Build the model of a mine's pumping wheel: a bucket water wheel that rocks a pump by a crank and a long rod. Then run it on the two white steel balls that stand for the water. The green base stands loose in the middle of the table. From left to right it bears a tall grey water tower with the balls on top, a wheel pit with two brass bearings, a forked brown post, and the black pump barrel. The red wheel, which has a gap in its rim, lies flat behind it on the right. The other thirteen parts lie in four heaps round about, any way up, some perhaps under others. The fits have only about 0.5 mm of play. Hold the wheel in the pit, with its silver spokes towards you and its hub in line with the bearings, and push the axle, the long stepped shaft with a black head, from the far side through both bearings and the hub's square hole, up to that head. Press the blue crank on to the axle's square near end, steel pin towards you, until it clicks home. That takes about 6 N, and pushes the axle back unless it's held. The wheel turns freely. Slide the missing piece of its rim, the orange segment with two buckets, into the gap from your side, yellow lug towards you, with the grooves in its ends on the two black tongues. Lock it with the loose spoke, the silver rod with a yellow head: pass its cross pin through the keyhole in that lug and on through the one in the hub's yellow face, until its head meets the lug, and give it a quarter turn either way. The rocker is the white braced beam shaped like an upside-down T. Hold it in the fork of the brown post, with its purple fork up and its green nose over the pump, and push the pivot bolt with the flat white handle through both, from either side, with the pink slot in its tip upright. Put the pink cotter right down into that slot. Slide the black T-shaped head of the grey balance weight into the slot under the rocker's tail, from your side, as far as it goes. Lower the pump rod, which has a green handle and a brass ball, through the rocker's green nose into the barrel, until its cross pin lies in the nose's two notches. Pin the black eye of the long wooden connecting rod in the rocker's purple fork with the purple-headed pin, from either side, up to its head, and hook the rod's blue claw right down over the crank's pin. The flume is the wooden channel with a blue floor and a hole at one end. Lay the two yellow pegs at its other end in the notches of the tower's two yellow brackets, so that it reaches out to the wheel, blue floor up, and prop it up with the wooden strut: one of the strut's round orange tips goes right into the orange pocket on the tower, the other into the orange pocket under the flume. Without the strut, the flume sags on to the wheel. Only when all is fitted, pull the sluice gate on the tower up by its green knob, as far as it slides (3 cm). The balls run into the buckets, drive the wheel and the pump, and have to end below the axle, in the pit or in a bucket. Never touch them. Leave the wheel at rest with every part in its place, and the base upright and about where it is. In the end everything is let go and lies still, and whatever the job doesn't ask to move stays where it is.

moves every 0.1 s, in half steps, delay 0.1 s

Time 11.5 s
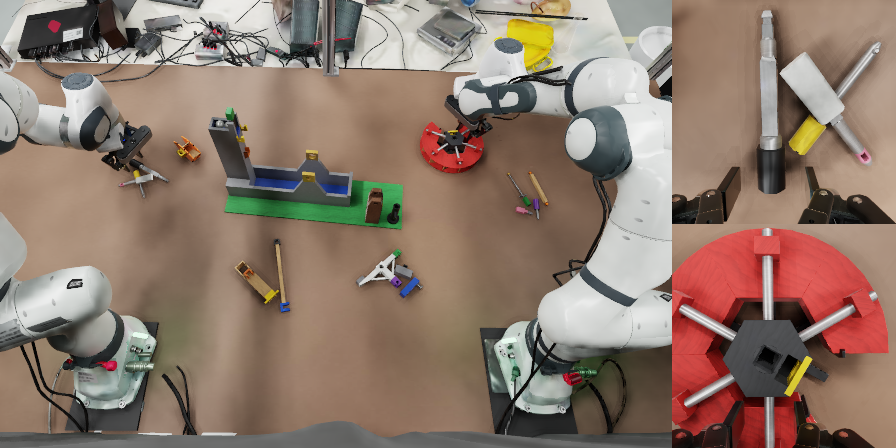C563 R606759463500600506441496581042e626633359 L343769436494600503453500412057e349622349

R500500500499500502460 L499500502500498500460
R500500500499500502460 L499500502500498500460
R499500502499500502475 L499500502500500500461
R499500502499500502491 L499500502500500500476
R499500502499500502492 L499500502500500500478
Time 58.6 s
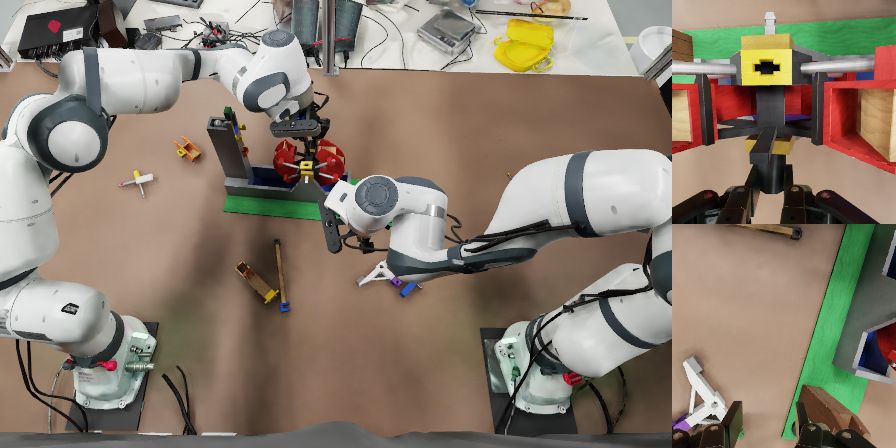C563 R516729361498595530477470593045e612605303 L485736431517599498402517509023e385635360

R459492497523446498540 L502510465495502504490
R463494490523444498528 L502510465495502504490
R473498482522444495515 L502510465495502504490
R480502475520444494500 L502510465495502504490
R490506467522444493500 L502510465495502504490
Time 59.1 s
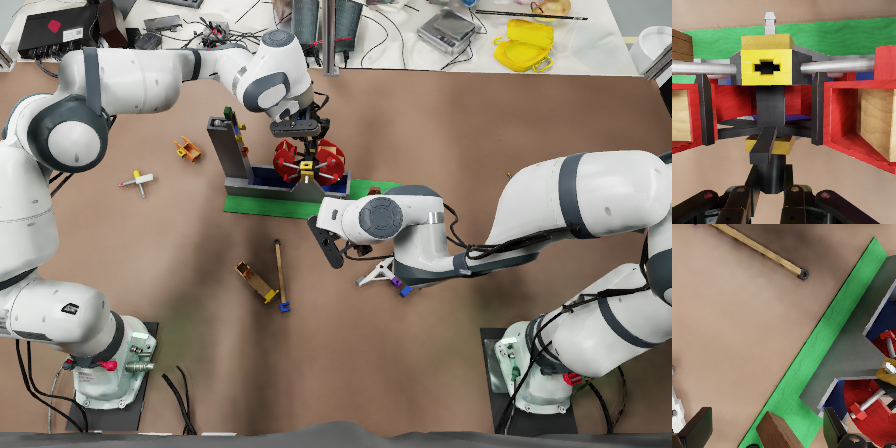C563 R507727360486590540449459576087e611605304 L485736431517599498402517509023e385635360

R498508463520444492500 L502510465495502504490
R506510458520444492500 L502510465495502504490
R514510457521444490500 L502510465495502504490
R524512453521446490500 L502510465495502504490
R533510450522446488500 L502510465495502504490
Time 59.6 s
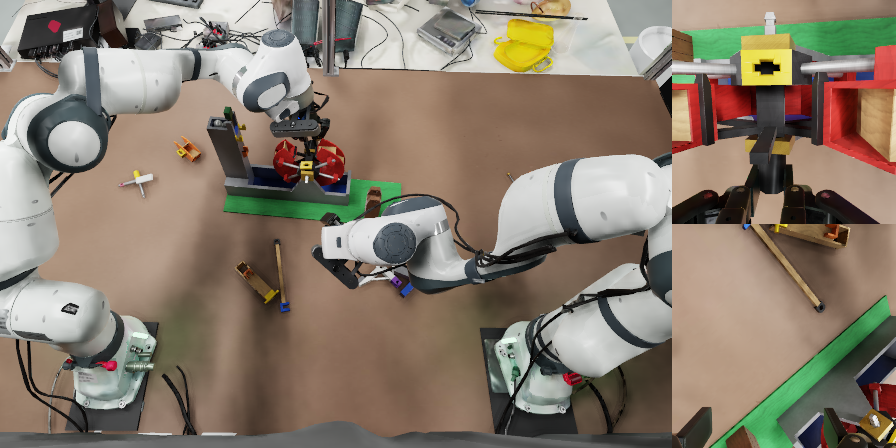C563 R504730354475587543426454550087e611605303 L485736431517599498402517509023e385635360

R543510449522446488500 L502510465495502504490
R553510449523446487500 L502510465495502504490
R564508451523446487500 L502510465495502504490
R572510452524446485500 L502510465495502504490
R582510456524446485500 L502510465495502504490
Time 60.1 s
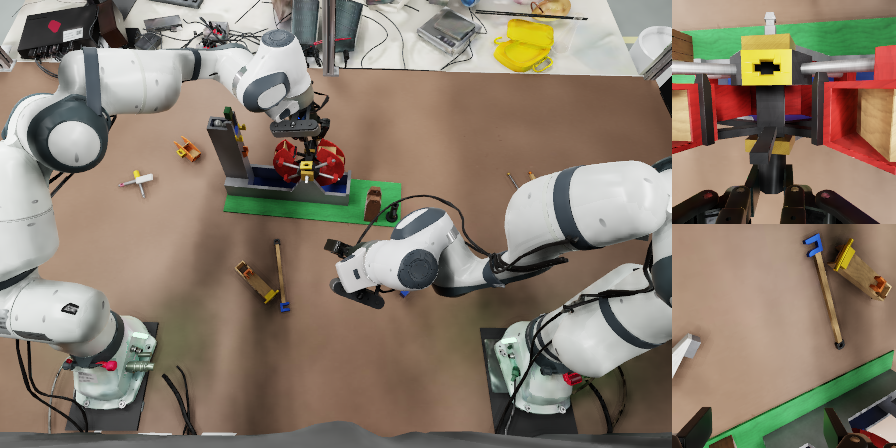C563 R508736345468585542411457518087e612605302 L485736431517599498402517509023e385635360

R588512457523446484500 L502510465495502504490
R596516460524448482500 L502510465495502504490
R600516461524448482500 L502510465495502504490
R605518464522450481500 L502510465495502504490
R609516466521452483500 L502510465495502504490
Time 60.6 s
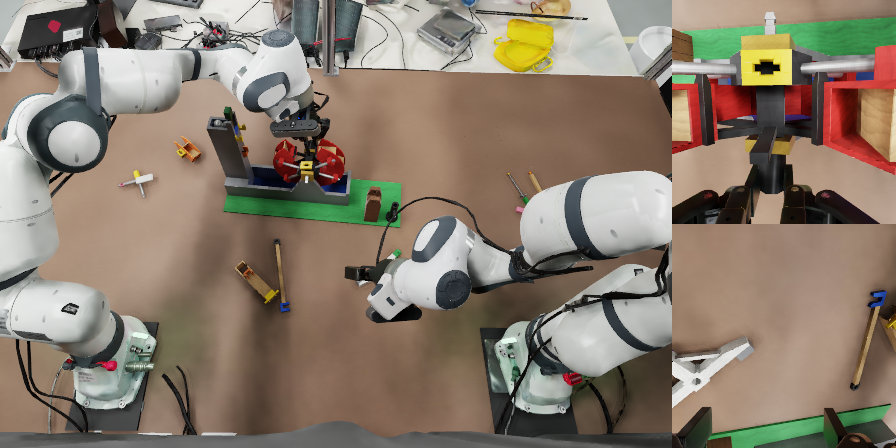C563 R521742338464584540407468483087e615604298 L485736431517599498402517509023e385635360

R586506478517468489500 L502510465495502504490
R589506482515470488500 L502510465495502504490
R593506482515466488500 L502510465495502504490
R585504484514472490500 L502510465495502504490
R594506485515470488500 L502510465495502504490
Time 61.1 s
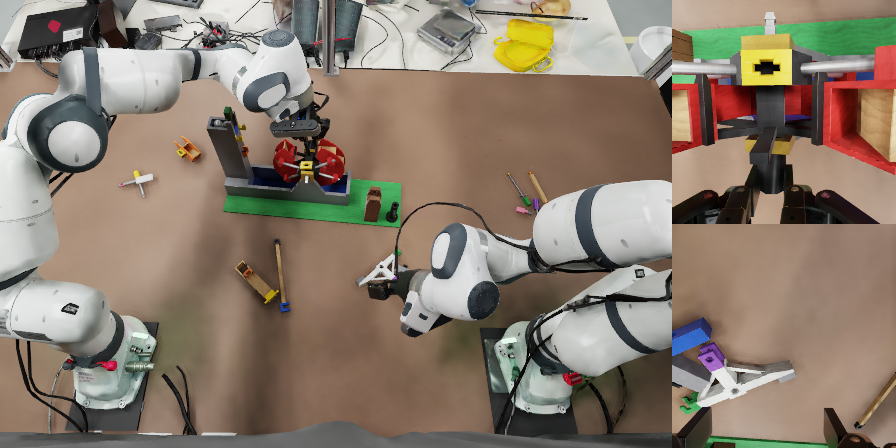C563 R534748333463585537412480458087e618604295 L485736431517599498402517509023e385635360

R596506485515468488500 L502510465495502504490
R589502485514472490500 L502510465495502504490
R588500486512472489500 L502510465495502504490
R584498486514474490500 L502510465495502504490
R568492487512478493500 L502510465495502504490
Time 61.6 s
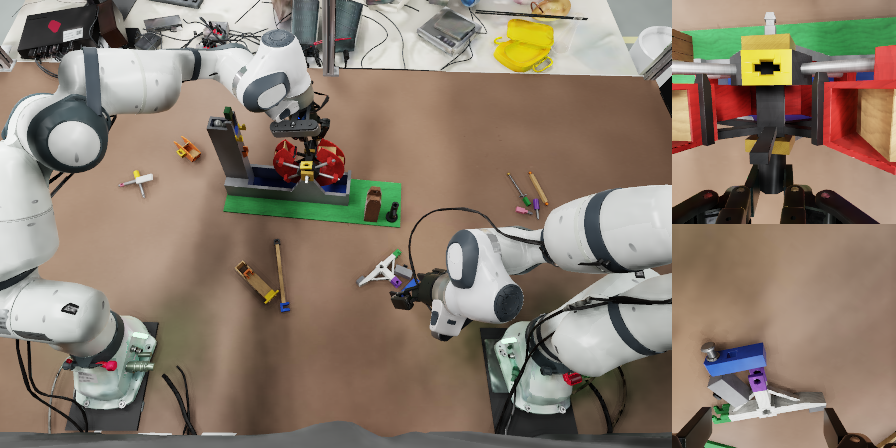C563 R548753332464586536420491441087e621603293 L485736431517599498402517509023e385635360

R563494489511480495500 L502510465495502504490
R556496491509482497500 L502510465495502504490
R553498492509484497500 L502510465495502504490
R540502498508488498500e522500474 L502510465495502504490
R528504502507492500500 L502510465495502504490
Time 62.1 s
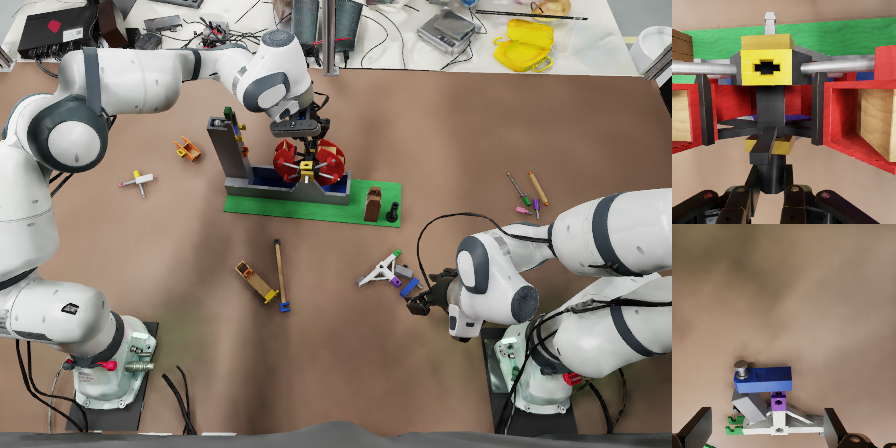C563 R556755331465587535427498432087e623603292 L485736431517599498402517509023e385635360

R518504505506496502500 L502510465495502504490
R514510507506498502500 L502510465495502504490
R514514507 L502510465495502504490
R516520505 L502510465495502504490
R516524501501496498500 L502510465495502504490
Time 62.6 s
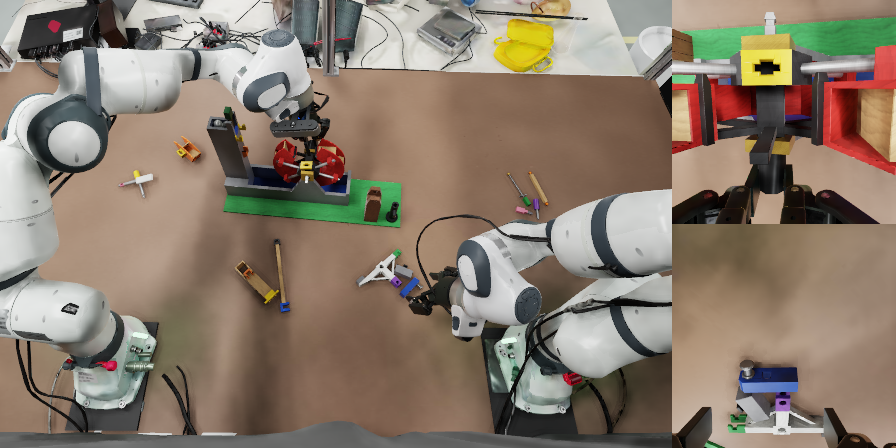C563 R557756332464586536428499430087e622603292 L485736431517599498402517509023e385635360

R516520498 L502510465495502504490
R512516496 L502510465495502504490
R509510497 L502510465495502504490
R508506498 L502510465495502504490
R506504499 L502510465495502504490
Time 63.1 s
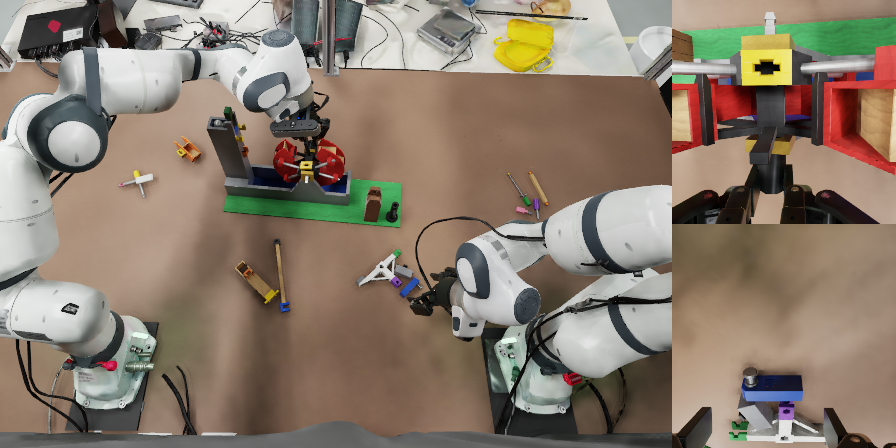C563 R558758332465586536429500430087e620603294 L485736431517599498402517509023e385635360

R506504499 L502510465495502504490
R506504499 L502510465495502504490
R506504499 L502510465495502504490
R505504496 L502510465495502504490
R505502496 L502510465495502504490
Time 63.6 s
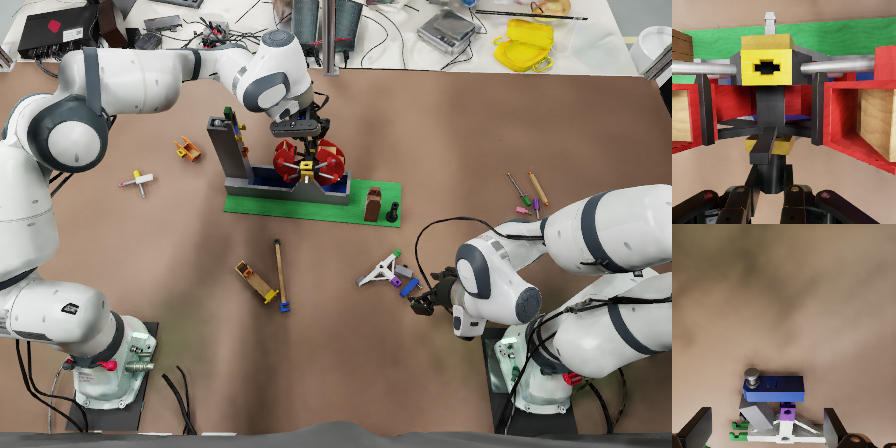C563 R558758332464586536429500429087e620603295 L485736431517599498402517509023e385635360

R504502498 L502510465495502504490
L502510465495502504490
L502510465495502504490
L502510465495502504490
L502510465495502504490
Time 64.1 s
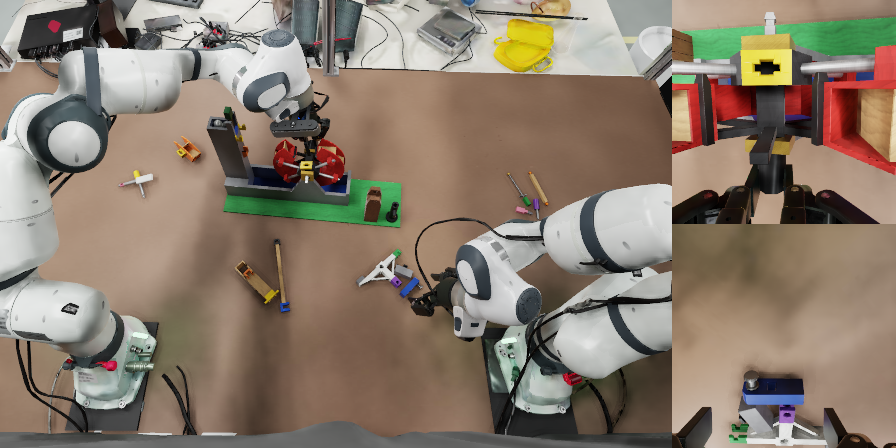C563 R558759332464586536429500429087e620603295 L485736431517599498402517509023e385635360

L502510465495502504490
L502510465495502504490
L502510465495502504490
R495506504 L502510465495502504490
R491516506 L502510465495502504490
R490524508 L502510465495502504490
R487532506 L502510465495502504490
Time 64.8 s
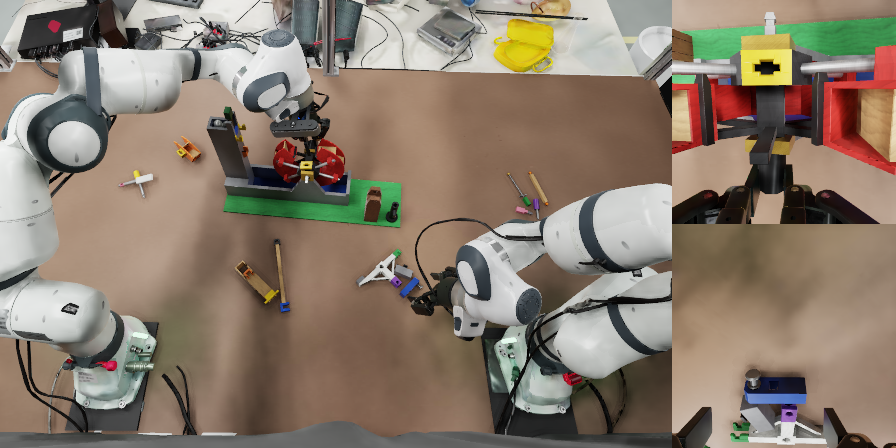C563 R558759333464586537429500429087e619603296 L485736431517599498402517509023e385635360

R484538506 L502510465495502504490
R478538507 L502510465495502504490
R476538508 L502510465495502504490
R476536508 L502510465495502504490
R480528506 L502510465495502504490
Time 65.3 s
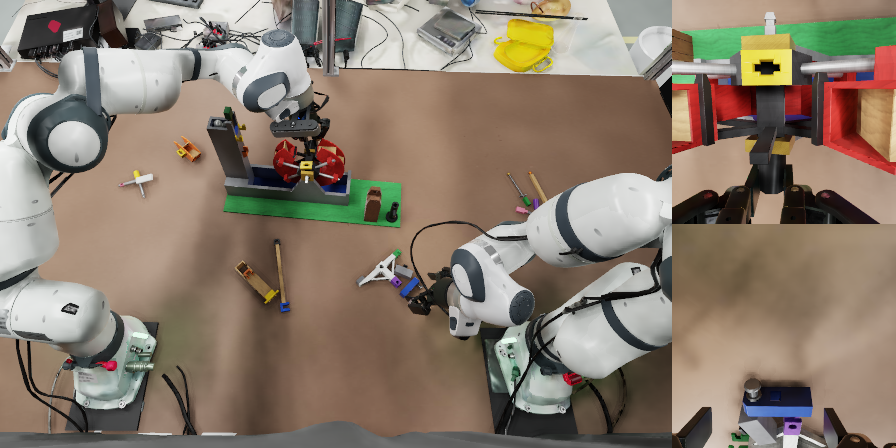C563 R557764335464585537429501429087e614605302 L485736431517599498402517509023e385635360

R482524505 L502510465495502504490
R482522505 L502510465495502504490
R484518506 L502510465495502504490
R484518506 L502510465495502504490
R484520506 L502510465495502504490
